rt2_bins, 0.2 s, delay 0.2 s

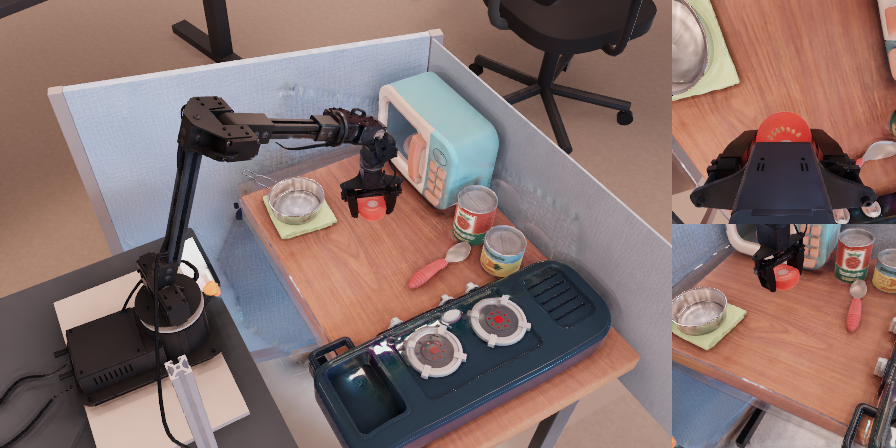R 354 50 78, 0 -1 -100, 95 -32 0, 46. Camera -21 -607 869, 29 61 -74, 90 -44 -1

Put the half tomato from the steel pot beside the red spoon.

0 134 119 122 128 129 127 45
